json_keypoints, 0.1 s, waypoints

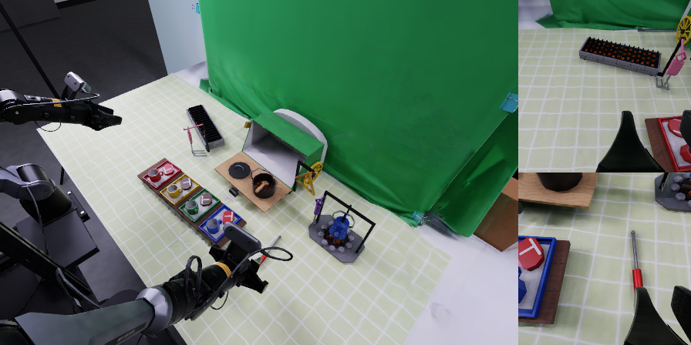R 301 -235 80, 71 13 -69, 18 -98 0, 25. L 251 305 216, 83 3 -56, 3 -100 0, 44. Camera 125 -444 698, 45 48 -75, 74 -68 0
{"right": {"points": [215.8, -250.2, 163.3, 297.1, -212.9, 80.3, 305.2, -256.8, 80.5]}, "left": {"points": [152.0, 302.0, 283.0, 252.3, 273.4, 215.7, 250.1, 337.2, 215.6]}}

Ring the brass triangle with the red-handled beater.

{"done": true}
